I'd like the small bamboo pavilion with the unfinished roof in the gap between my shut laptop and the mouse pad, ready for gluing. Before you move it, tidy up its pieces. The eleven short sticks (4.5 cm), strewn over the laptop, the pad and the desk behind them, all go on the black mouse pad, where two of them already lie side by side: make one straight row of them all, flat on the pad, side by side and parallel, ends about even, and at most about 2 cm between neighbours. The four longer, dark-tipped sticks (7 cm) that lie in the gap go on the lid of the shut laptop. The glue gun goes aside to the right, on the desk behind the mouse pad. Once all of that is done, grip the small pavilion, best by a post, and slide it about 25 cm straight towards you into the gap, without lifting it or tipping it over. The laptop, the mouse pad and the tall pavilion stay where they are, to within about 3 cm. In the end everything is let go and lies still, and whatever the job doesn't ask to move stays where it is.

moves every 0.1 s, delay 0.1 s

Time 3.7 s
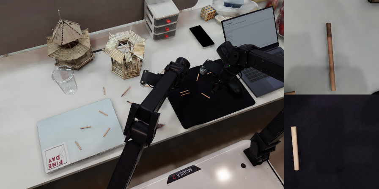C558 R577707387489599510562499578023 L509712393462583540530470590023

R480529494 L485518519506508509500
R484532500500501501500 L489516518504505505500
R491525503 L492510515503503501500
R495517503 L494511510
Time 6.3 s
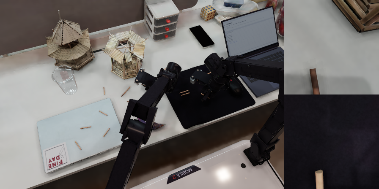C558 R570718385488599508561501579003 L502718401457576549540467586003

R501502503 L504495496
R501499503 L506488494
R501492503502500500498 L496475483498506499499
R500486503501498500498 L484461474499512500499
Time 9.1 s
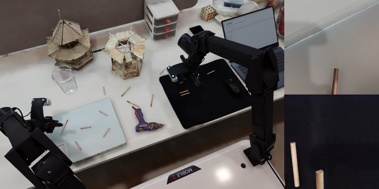C558 R545708397486599494467501594003 L412705348529580552596474487000

L500496501
L500497500
L500499500
hold
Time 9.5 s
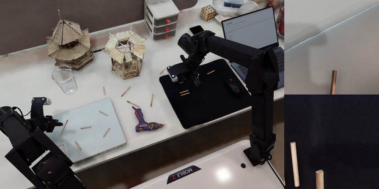C558 R545708397486599494467501594003 L412704348529580553596474487000

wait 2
R500508496500499500498 L502500501500500500514
R501517493500498500498 L505500503500501501505
R499522493 L511500507501502502500
R497523494500498500498 L516501510502502503500
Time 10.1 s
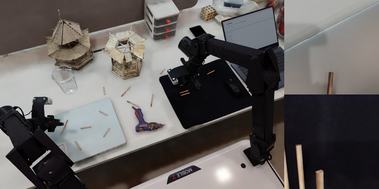C558 R546712395487599493466502594003 L414704349529580553596475485005

R495518498 L522501514502504505507
R496514499 L526501517503505506508
R497510500501499500514 L532501520504507508510
R498506499500499500508 L534501522505507509507
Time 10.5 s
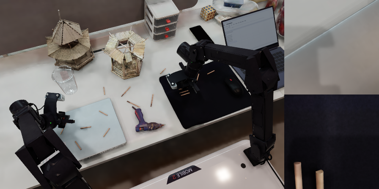C558 R545717394486599494464501593004 L424704354530579554595480477008

R499504500 L536501524506508510510
R500503500 L535501524506508511507
R499498501501500500500 L535501524506509511507
R498493502502500501500 L535500525507509511500
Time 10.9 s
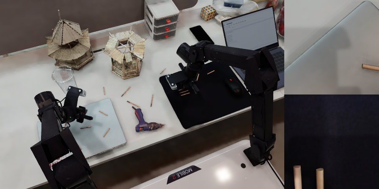C558 R545718394486599494464500593011 L442705363529578556592494462020

R497483504504500503500 L535501525507508511500
R496474505507500504500 L535500525507508511500
R507472512506489501505 L535500525507508511500
R517474519504479496505 L535500525507508510500
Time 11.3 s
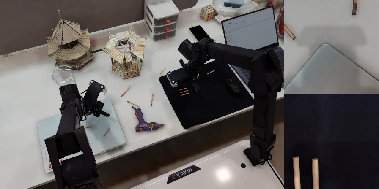C558 R544710396482598500460493591012 L458705371528576558586508449022

R533484528504464491510 L532501524506506509500
R544495533504454487507 L528502522505505508500
R545502532504453486500 L521500519504503507500
R542502530504456487500 L517500517503502506500
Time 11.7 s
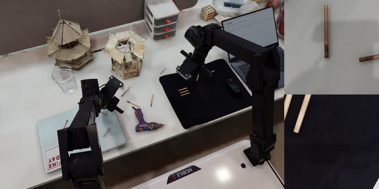C558 R558705409493600499423495563021 L470705377527575560579518441022

R531502522502468491500 L509501512502500504500
R521502515501479494500 L505501509502499503500
R511502506500489496500 L500500506502498502500
R505501502500495497500 L498500505
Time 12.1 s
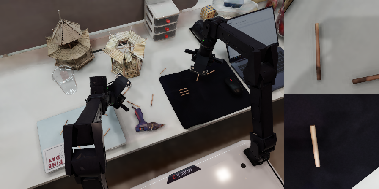C558 R566705415500600501407499537021 L474705380526575561577522440022

R503501500 L496500504
R502501500 L496501504
R502502500 L496501504
R502502499 L496501503
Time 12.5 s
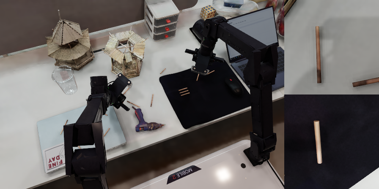C558 R566705415500600501407500536021 L474705380526575561577522440022

R502501499 L497500503
L498500502
hold
hold
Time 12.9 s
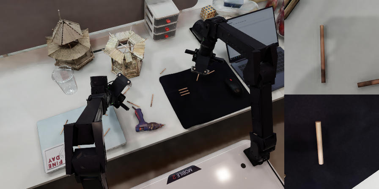C558 R566705415501600500407501536021 L473706381525575562578523441022

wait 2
R499511496 L504506507
R499522491500498500500 L507512513
R497528491501497501500 L511519520500498500500
R496526495503497502500 L513521524
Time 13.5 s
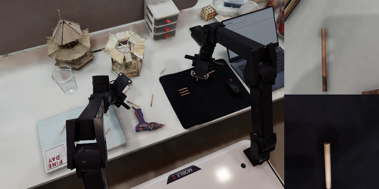C558 R567714411502600497406503534021 L475710385524575562578523442022

R496519500503499502500 L511520523
R497513503 L508518520
R498506505503500501479 L506513514
R498505505502500501479 L504509510
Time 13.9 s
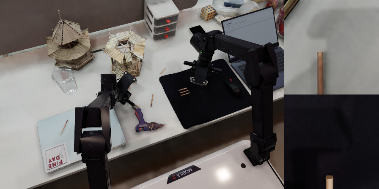C558 R566718410501600499406501533016 L478717392523575562579523443022

R500504503501500500491 L503504505500499500479
R500504503 L502503500499499500479
R500502502 L501503498499500500490
R500500502 L501502498
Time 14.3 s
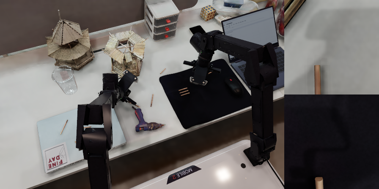C558 R566718410500600499406501533003 L479718394523574563579523444003

R499494502 L500495495
R499488502501501500498 L498489493
R494483498501508500498 L486477482499498499498
R489481494500514500498 L476466473499495499498
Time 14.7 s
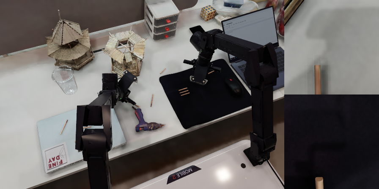C558 R566716411501600500406501534003 L478716392522575562580523444003

R482481491501521500498 L458470464499492498498
R478484489501526501498 L448479458498491497498
R477487488501530501498 L440491455497490496498
R476489488501531501498 L441495456498490496498
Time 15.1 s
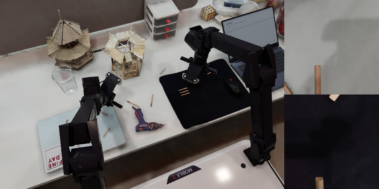C558 R558711407502600500419502559003 L457706378515575564588520456003

R476490488501531501498 L441498457499490496498
R476492488500530501498 L441499458499490496498
R478494489500527500498 L441499458499491496498
R480496490500525500498 L443499458499492496498
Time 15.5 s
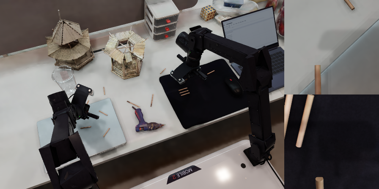C558 R549708402503600500444501583003 L432705362508575565595515471003

R483499491500520500498 L449499461499493496498
R485499493500516501498 L455499466499495497498
R490499496501511501498 L470499478500498497498
R493499498500507500498 L483500485
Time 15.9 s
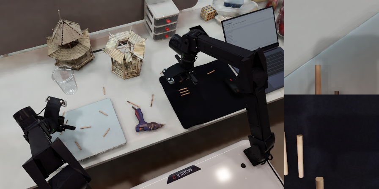C558 R544708399503600500460502592003 L412705350502576565598512482003

R495499500500504501498 L497500494
R497499501 L502499498
L505500500
R498499500 L504500500
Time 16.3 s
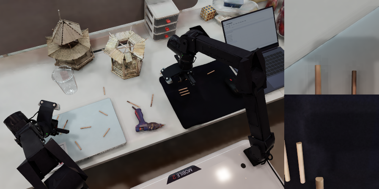C558 R543708399503600499463502593003 L411705348504576565598511481003

L504499500
R498499500 L504499500
L503500500
hold
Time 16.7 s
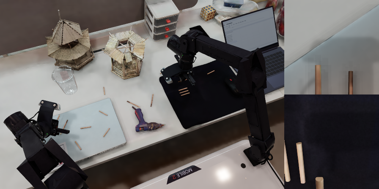C558 R543708399503600499463502593003 L411705348505576565598510480003

hold
hold
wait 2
R500508498 L500511498
R500516496 L500522496
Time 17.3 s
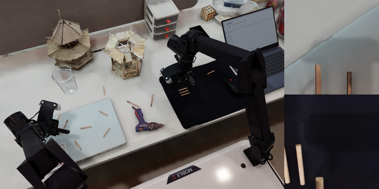C558 R543709399502600499464502593003 L412705348506576565597510480003

R500522496 L499521498
R499522497 L498511503
R498517500 L497503505501499502514
R498512501 L499502503500499501511
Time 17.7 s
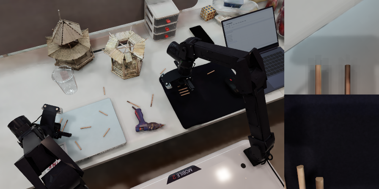C558 R543716397503600499464502593003 L412711348506576565597510480004

R499507501501500500514 L498502500500499501507
R500505499500500499508 L498502499
R501503500 L499494499
R501503500 L499486499
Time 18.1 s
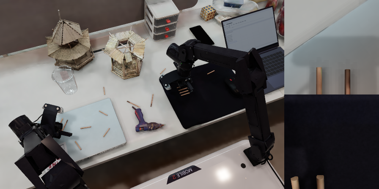C558 R543718397502600500464501593011 L412711348506575565597510479013

R501498501501500500500 L519477505496498500500
R500492502502500501500 L537473511494498500500
R499482504505500503500 L559480517491498499500
R498473505506500504500 L567489518488497499500
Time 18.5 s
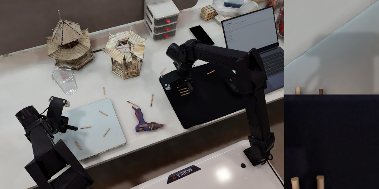C558 R542716397501600502464499593011 L425702353506579561597510478013

R508472509504499504500 L572497519485496500508
R518474511501498502500 L570500518485495500508
R537482518497496502507 L568500518485494500507
R550489525496494503507 L569502518484494500500
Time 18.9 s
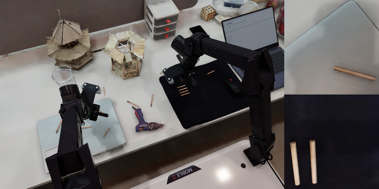C558 R546707401496600504463494593012 L451701360506588548597507476020

R557495528495493504509 L569503518483494501500
R555496527495491504505 L569503517484494501500
R553498526495491504500 L568503517485495501500
R552502524494491504500 L569502516485495501500
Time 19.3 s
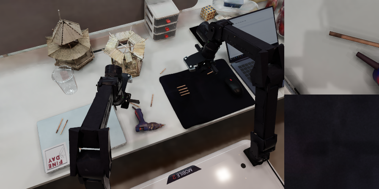C558 R570705414491600498458498591021 L483701369505596528597502477022

R545502520495492504500 L562502515487495502500
R537501516496493503500 L556502512488496502500
R525500509497494502500 L536501507491496502500
R514500504497495501500 L521501502494497502500
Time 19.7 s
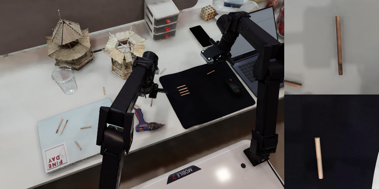C558 R584705421488599494454499589021 L505702375504599516598499479022

R505501500497497501500 L505500499497497503500
R502501498 L499500499499498502500
R501501497 L496500499
L496499500
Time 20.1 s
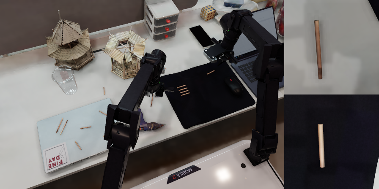C558 R587705422487599492451501587021 L509702376503599513598499481022

L497499500
L497499500
L497500500
L498500499
hold
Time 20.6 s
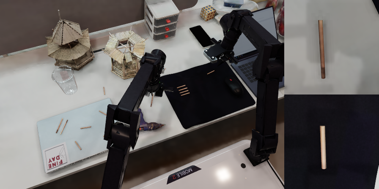C558 R586705421487599491451501587021 L508702376502599513598500481022

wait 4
R496511498 L501508504
R492521495500499500500 L502517508
R491528495501498500500 L503528513500499500500
R488528497503498500500 L503535515500498501500
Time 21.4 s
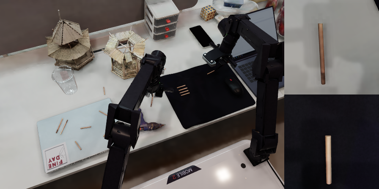C558 R585713419487598488449503586021 L508707377502599512598501482022

R492521500503500500500 L503533513
R495514502 L503528511
R498506503502501500479 L502519508
R499505503502501500479 L501515505
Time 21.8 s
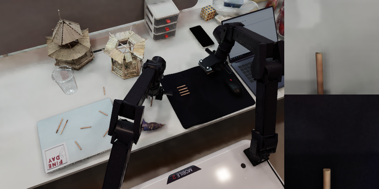C558 R583718418486599491448501586010 L509718380501599512599501483022

R501505500501500499491 L501508503501500499478
R500505502 L501505503501500499478
R500502502 L504505502500501498490
R500500502 L505506501
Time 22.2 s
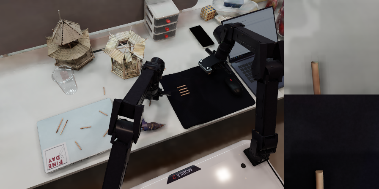C558 R583718418487599491448501586003 L507719381499599513599503484003

R500494502 L505498500
R499488502 L504491499
R492483498500501500498 L490477492
R486480493499503499498 L475464486
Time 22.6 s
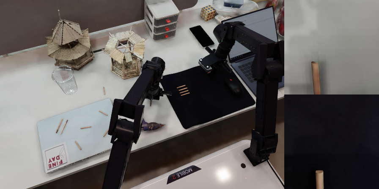C558 R582716419486599491448500586003 L508717380501599511599501483003

R476481488499504499498 L452464479
R469481486501505500498 L437473474
R465486485501505500498 L430487472
R464489485500506500498 L431492475502503500498
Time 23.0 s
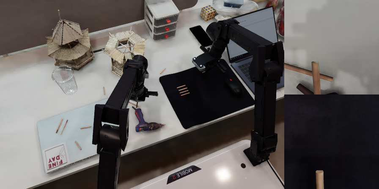C558 R571710414487599491451501587003 L486707370501599510599501486003

R463492485500507500498 L432495475502504500498
R463492484501507500498 L432496475502504500498
R463493485501507500498 L432497475502504500498
R464494486501507500498 L432497474502504499498
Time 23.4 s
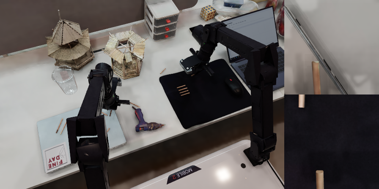C558 R556709408487599492457502590003 L459706360502599511599500485003

R470494488501506500498 L432497474502504499498
R473495491501505500498 L432497474502504500498
R479495494501505500498 L439497476501504500498
R483497495501504500498 L446497478501504500498
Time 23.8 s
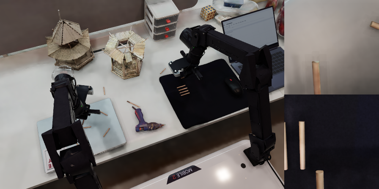C558 R545708404486599493461501592003 L432706350502599513599500484003

R490498497 L464498485501504499498
R494498499 L477499490500504499498
R498498500 L492499496500503499498
hold
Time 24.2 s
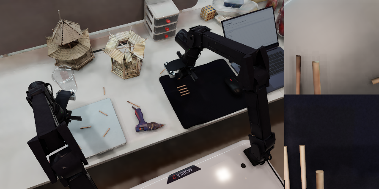C558 R542708402486599493463501593003 L421705346503599513598500482003

hold
L502499500
L502499500
hold
hold
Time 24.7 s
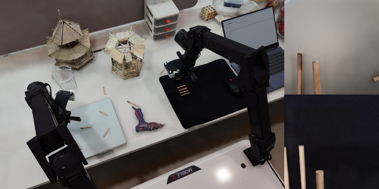C558 R542708403486599493463501593003 L422705346503599513598499481003

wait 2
R500507499 L500509500
R500515498 L500519499
R499522497 L499521500
R498523498 L499517503
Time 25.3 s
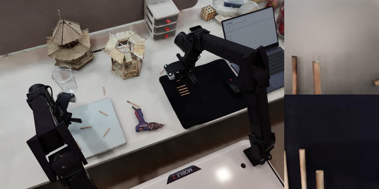C558 R543712402487599493464502593003 L422709345504599513598498481003

R497518499 L499509503501500500514
R497513501 L499505502501500500510
R498508501500500500514 L500503501500500500507
R500505500500500499508 L500503500
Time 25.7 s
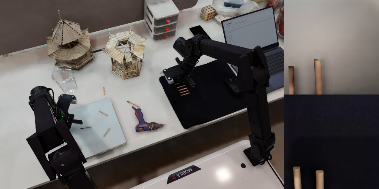C558 R542717401486599494464500593004 L422712346504599513598499481013

R500504499 L500495500
R500503500 L500488500
R500498501500500501500 L516479506500493500500
R500493502502501502500 L532473512500487500500
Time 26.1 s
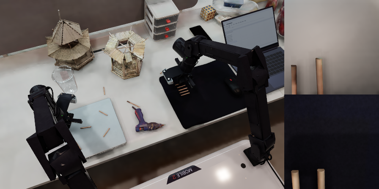C558 R542718401486599495463500593011 L423709346504599513598498482013

R498483503504501503500 L551476520500476501505
R497473505506500504500 L559485523500468501505
R495472509506495505500 L562493523499461500507
R494474512506491504500 L561497523499458500505
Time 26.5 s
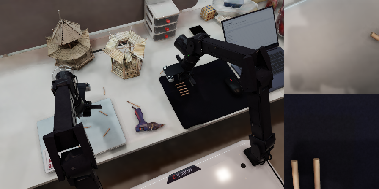C558 R541712403483599500464494593011 L443702354500599513600499507018

R488484521508483506511 L559498524500457501500
R483492530510477507511 L560500524500456501500
R481500533511474508507 L560500524499457501500
R482502533512474508500 L559500524499458502500
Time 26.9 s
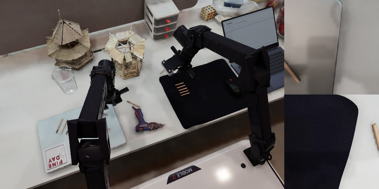C558 R536706411475597506446481582021 L468701364493599511585500552021

R483501528510478507500 L553501520499463502500
R485500524508482506500 L547501516499468502500
R490501516505488504500 L530500510499478502500
R493501509503492503500 L517500505499485503500
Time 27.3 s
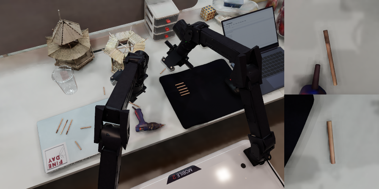C558 R531707423466593511430467563021 L491702374489599506556501583021

R496500504501495502500 L504499501499492503500
R497500502 L498500500500496503500
L496500499500498503500
L496500500500499503500
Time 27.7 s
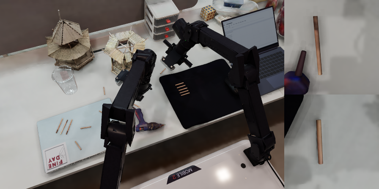C558 R530707424465593511428465560021 L493702374488599504551503586021

L496500500
L496500500
L497500499
hold
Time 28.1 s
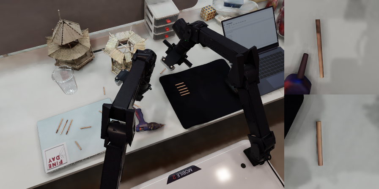C558 R530707424464593510428465560021 L492702374486599504550504586021

hold
hold
hold
R495510497 L495508503500499500500
R489519494500499500500 L489517506
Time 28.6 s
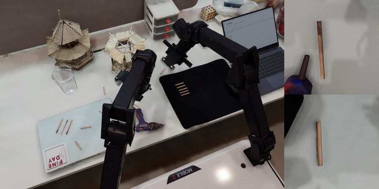C558 R530708424464593510428465560021 L492702374485599504550504586021

R484527493 L482527510501498500500
R482529494501499500500 L479533512501498499500
R487524499 L485532511
R492517502 L492528509
